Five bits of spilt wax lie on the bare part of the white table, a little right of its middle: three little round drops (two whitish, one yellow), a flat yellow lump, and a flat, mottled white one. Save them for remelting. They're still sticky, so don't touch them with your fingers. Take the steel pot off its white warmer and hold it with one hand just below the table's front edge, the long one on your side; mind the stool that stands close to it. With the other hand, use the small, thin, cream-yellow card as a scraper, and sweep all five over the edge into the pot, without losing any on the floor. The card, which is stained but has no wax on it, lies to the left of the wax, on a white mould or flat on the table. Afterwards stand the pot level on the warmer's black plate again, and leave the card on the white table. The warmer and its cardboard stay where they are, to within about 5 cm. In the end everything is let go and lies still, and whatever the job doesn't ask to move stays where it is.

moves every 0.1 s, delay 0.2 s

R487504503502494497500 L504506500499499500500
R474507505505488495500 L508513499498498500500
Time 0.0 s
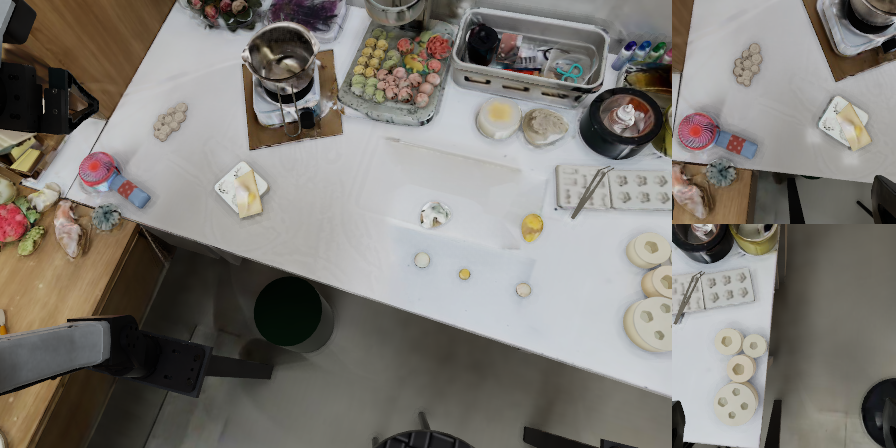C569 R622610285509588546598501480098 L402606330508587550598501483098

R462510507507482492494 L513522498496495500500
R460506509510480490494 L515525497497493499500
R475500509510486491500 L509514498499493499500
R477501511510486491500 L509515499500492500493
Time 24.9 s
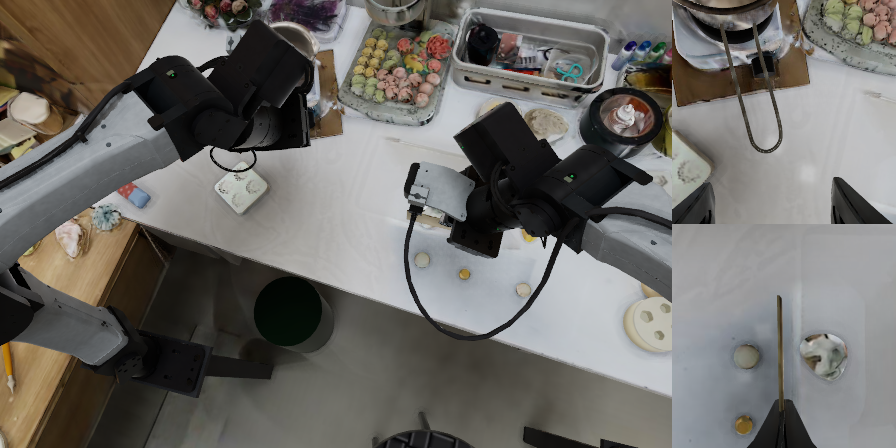C569 R520654304460590517529494596001 L465640339506586550600493501058

R501505500 L494505514506487506500
R501507500 L495505515507486507500
R500506501 L494507512506488507500
R500506501 L495506509504491506500
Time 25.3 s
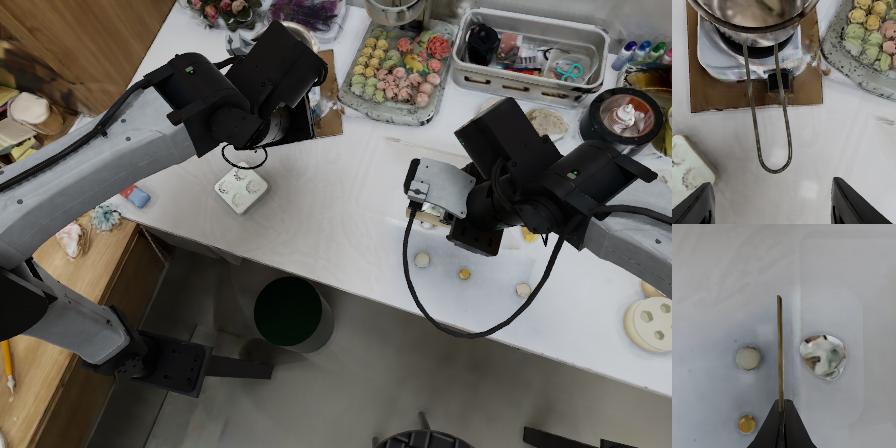C569 R520653304460590517530495595001 L464640342497584554599496512058

R500503501 L496504507503494505500
L497503506503496504500
L498504505503497505500
L498506505502498505500
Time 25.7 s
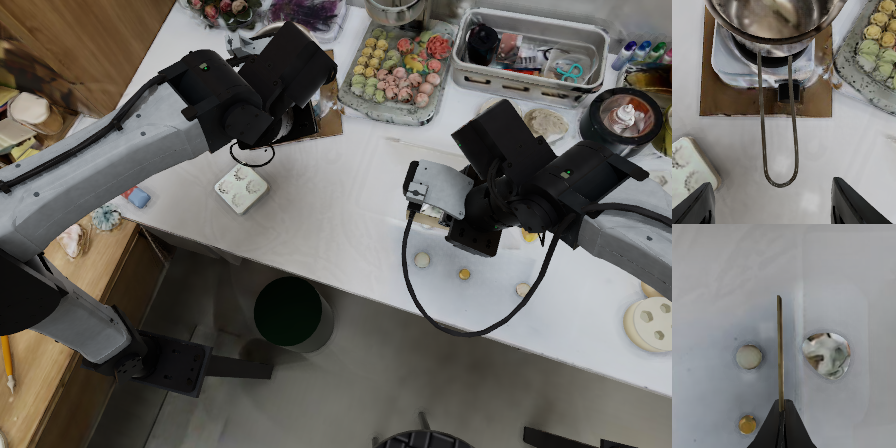C569 R520655304461591516530496595001 L463640343491582556598497519058

L499506504501499504500
L499503502
hold
hold
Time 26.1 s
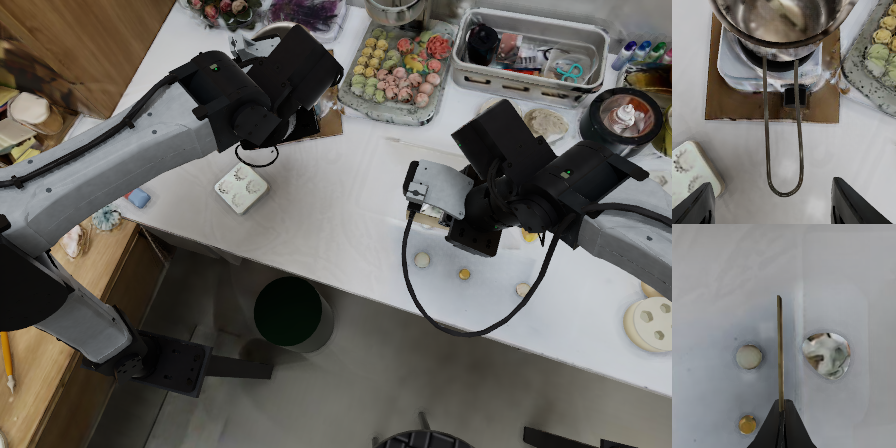C569 R520655304461591516530496595001 L463642344487581557598501521058

hold
hold
hold
L501507505
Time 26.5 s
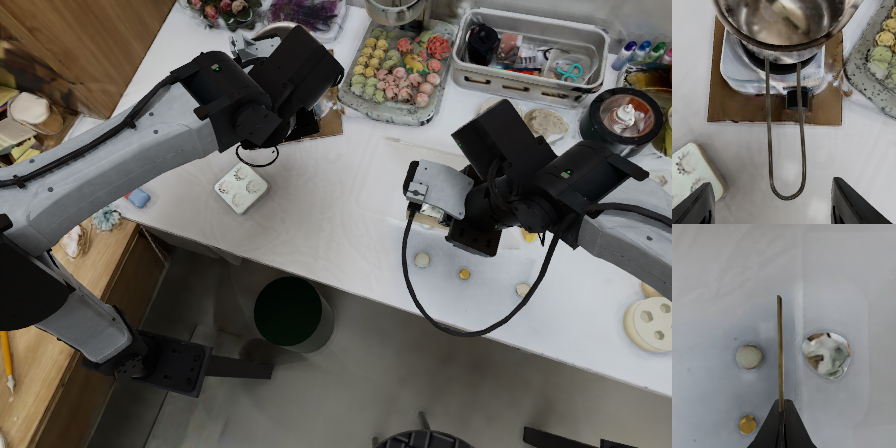C569 R520655304461591516530496595001 L462642345487581557598501521058

L501515511
L502524517500500500495
L502531519499500500495
L499532519
L497527517
L498522513
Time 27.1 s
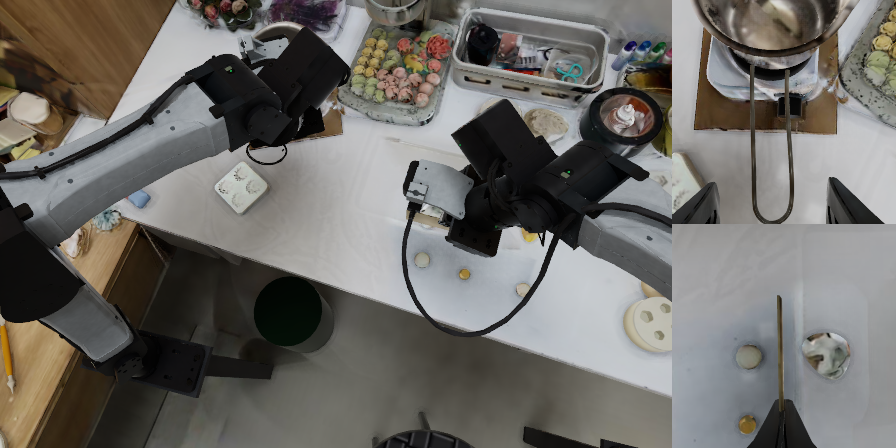C569 R520655304461591516530496595001 L464647348487580558598500522054

L499519511
L499518508
L499518507
L497518506
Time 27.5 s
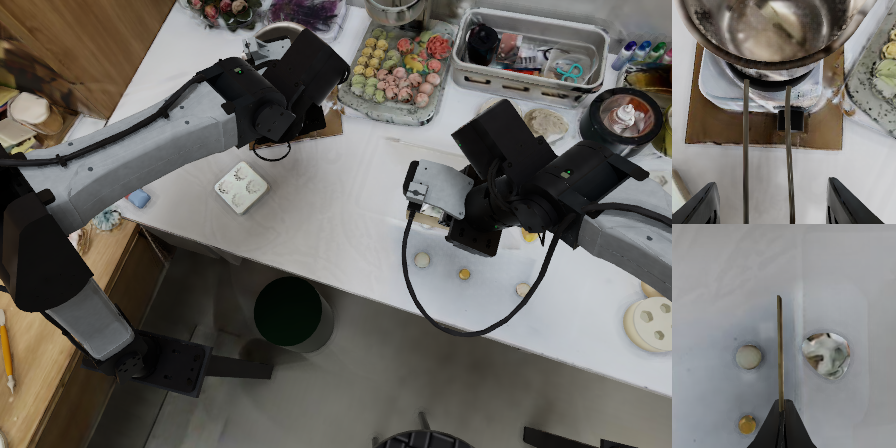C569 R520655304461591516530496595001 L463651352486580559597500523054

L497518506
L496519506497501501500
L496518505497501501500
L496516503497502500500
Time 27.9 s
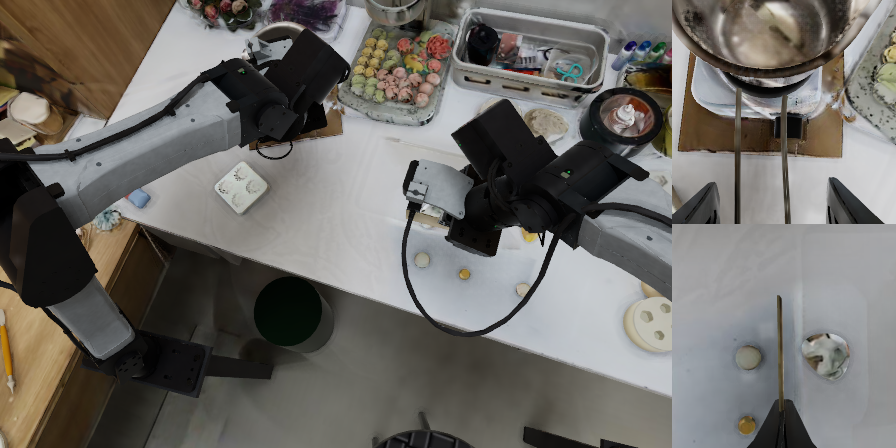C569 R520655304461591516530496595001 L464653354487580559597500522054

L496513502
L497511501
L497509500
L497509500
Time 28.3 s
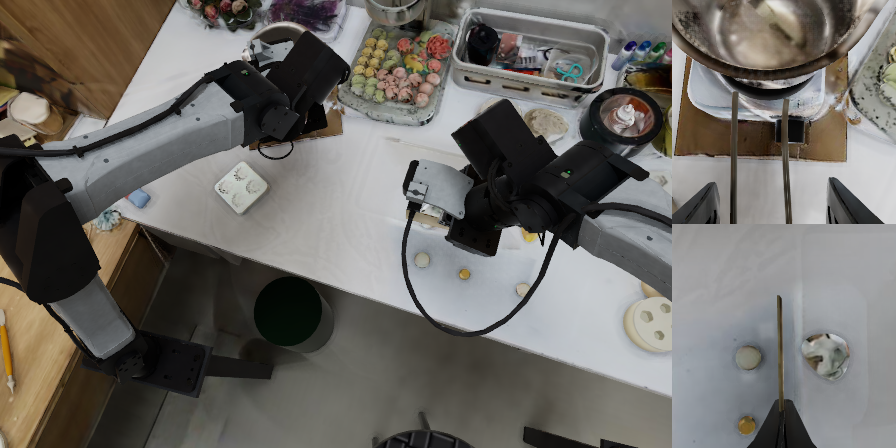C569 R520655305461591516530496595001 L463655355486580559597500522054

L497509500
L497507500
L499504500
L500502500
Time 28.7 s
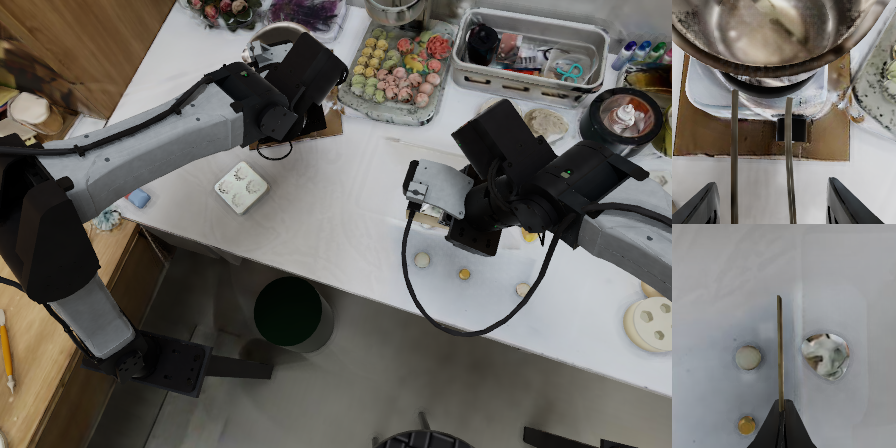C569 R520655305461591516530496595001 L463657355487581558598500521054

hold
hold
hold
hold
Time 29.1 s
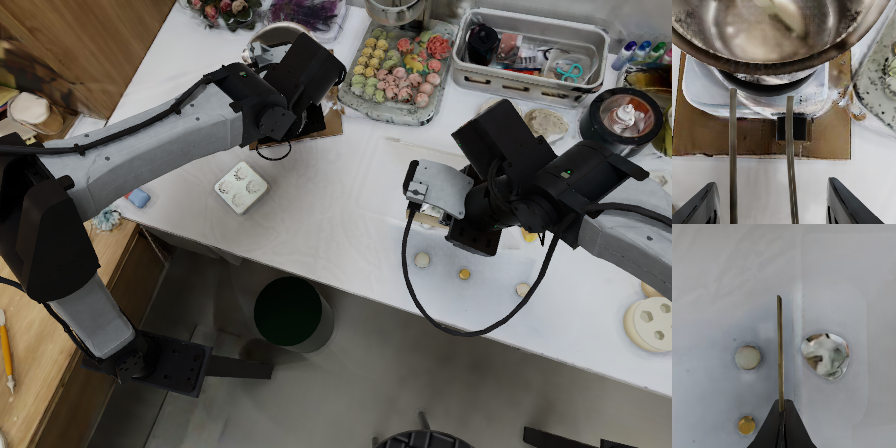C569 R520655305461591517530496595001 L463657355488581557598500521054

L500500500500500500460
L500500500500500500460
L500500500500500500467
L500500500500500500474
L500489499500500500474
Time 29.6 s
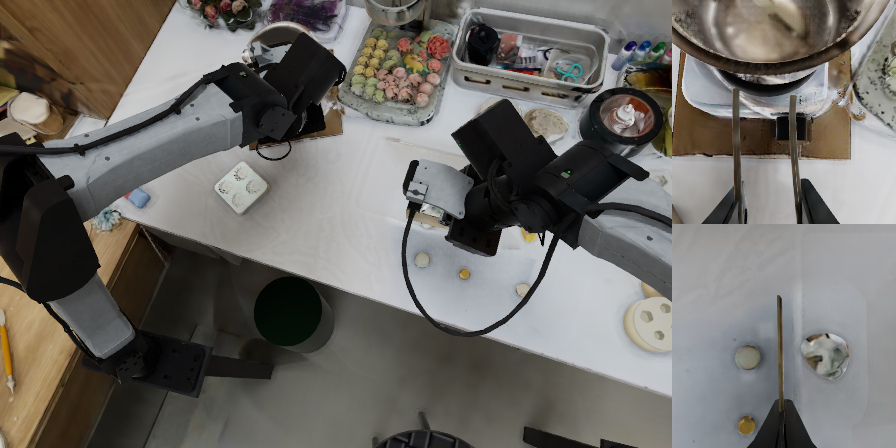C569 R520655305461591517530496595001 L463657355488581557598500520027

L500477497500500500474
L497477483500507500490
L494477470501514500490
L495479472503513499490
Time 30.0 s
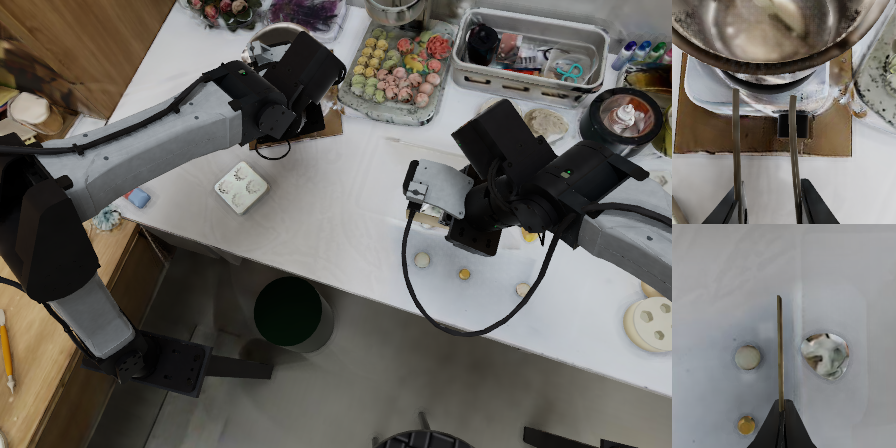C569 R520655305461591517530496595001 L462657354488582556598501520027

L498481469503517498490
L504485468504520496490
L504487471505519496490
L505486469505521496490
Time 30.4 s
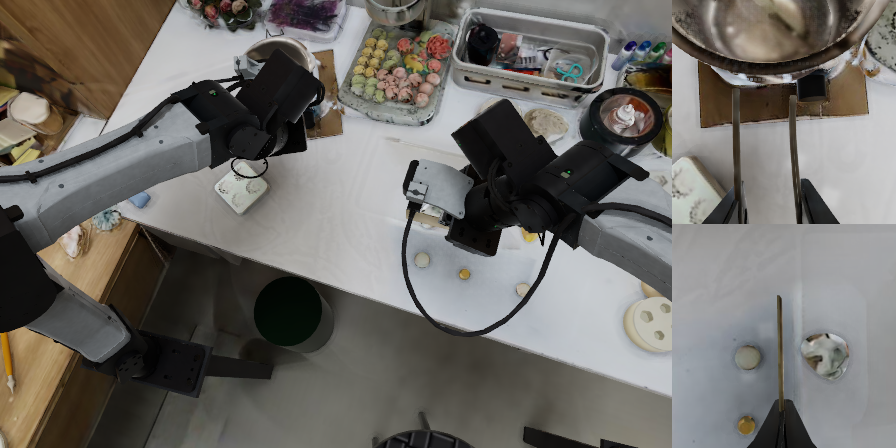C569 R520655305461591517530496595001 L458656345493584554600504508027

L506487467505523495490
L508487474505519495490
L507488471504522495490
L508489469504524495490
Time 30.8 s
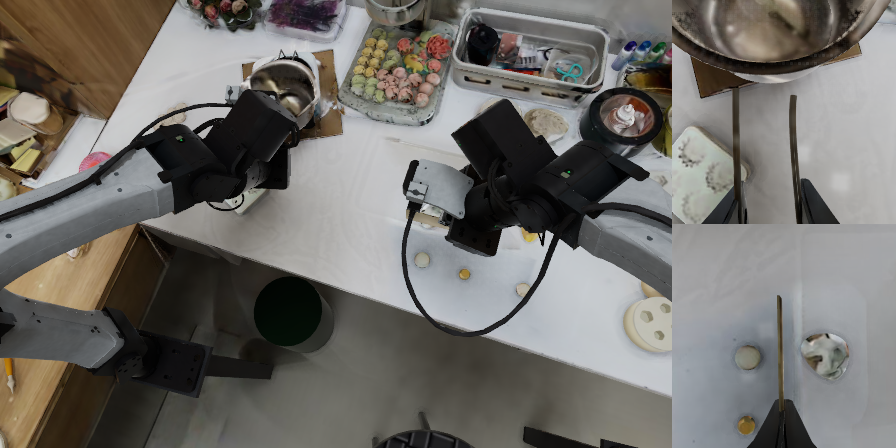C569 R520655305461591517530496595001 L455656335502584555600503491027

L506490463505527495490
L507487462505529494490
L510486465506530493490
L511487467505530493490
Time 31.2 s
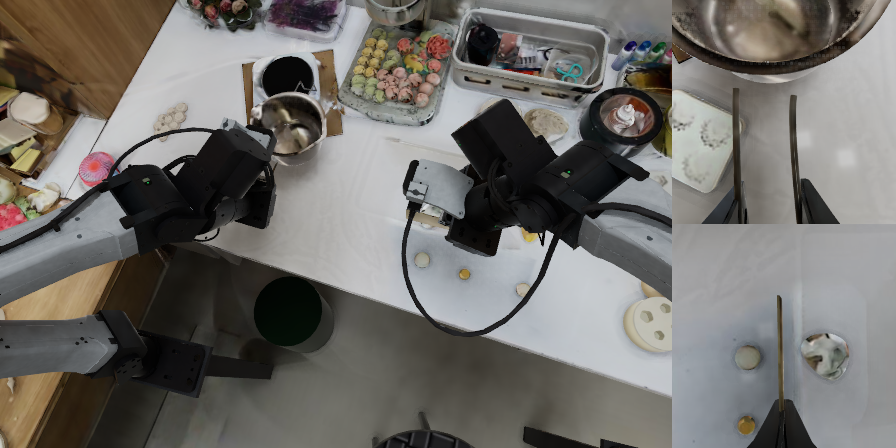C569 R520655305461591517530496595001 L453658322513585551595503470027

L512489467505531493490
L513489467505531493490
L514490467504531493490
L515490467504531494490
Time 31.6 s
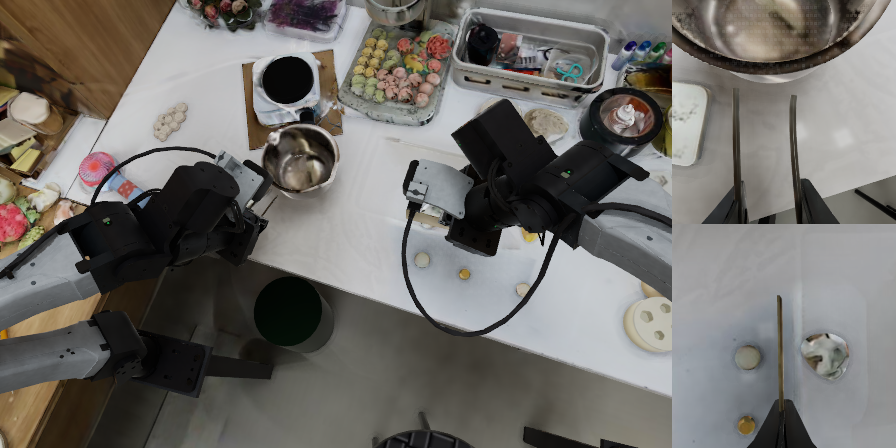C569 R520655305461591517530496595001 L451659309530585544582501442027

L515492467503532494490
L515493466503532495490
L516493466502532494490
L518493466502532494490
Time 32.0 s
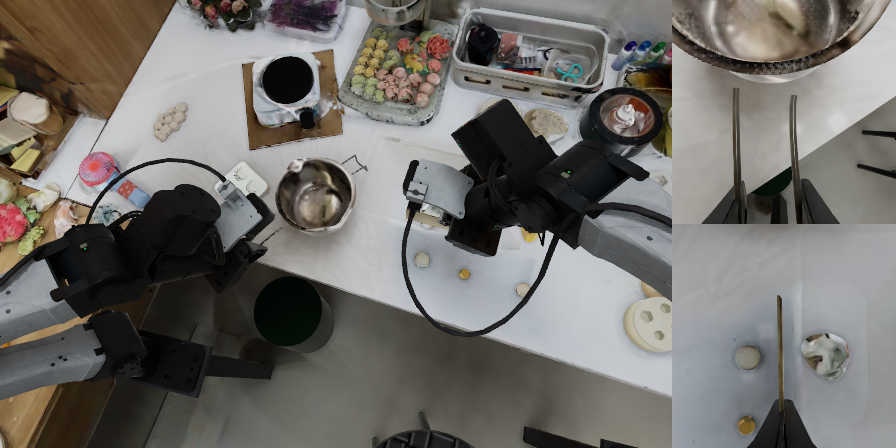C569 R520655305461591517530496595001 L452660299542584534562500422027

L519493467502532493490
L520493466502532493490
L522492466502533493490
L525491466501533493490
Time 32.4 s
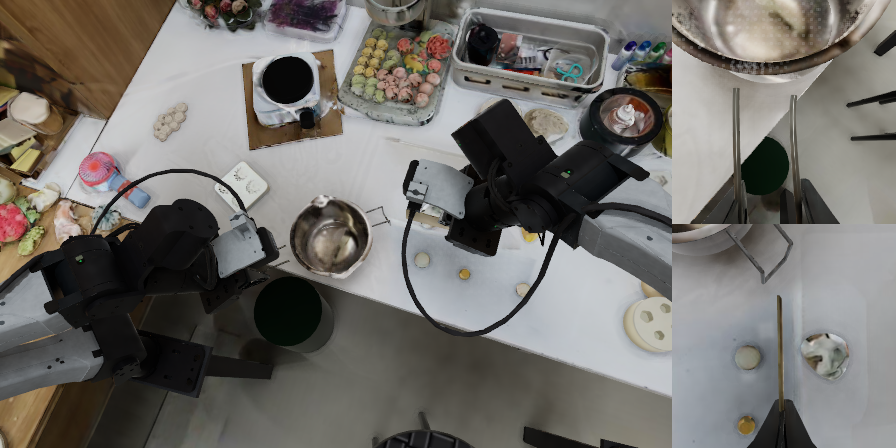C569 R520655305461591517530496595001 L454662290549585520538500408027

L527492466501533492490
L528492466500532492490
L532490467500532491490
L535488468500532490490
